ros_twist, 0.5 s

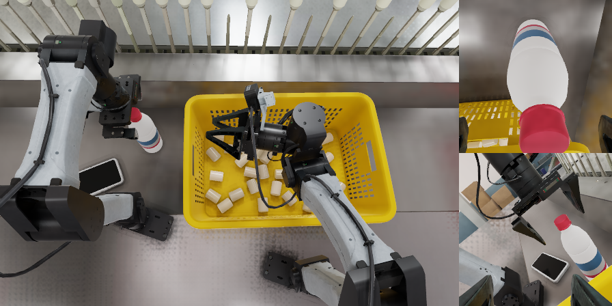R 219 78 281, -14 99 -5, 81 9 -58, 56. L 212 281 208, 8 -13 -99, 95 32 4, 98. Camera -1 -7 830, 31 7 -95, 32 -95 3

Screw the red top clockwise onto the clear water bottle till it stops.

right_twist: {linear: {x: 0.029, y: 0.094, z: -0.028}, angular: {x: -0.15, y: -0.36, z: 0.25}}
right_gripper: {position: 0.056}
left_twist: {linear: {x: -0.003, y: 0.006, z: -0.033}, angular: {x: -0.37, y: -0.17, z: 0.13}}
left_gripper: {position: 0.098}
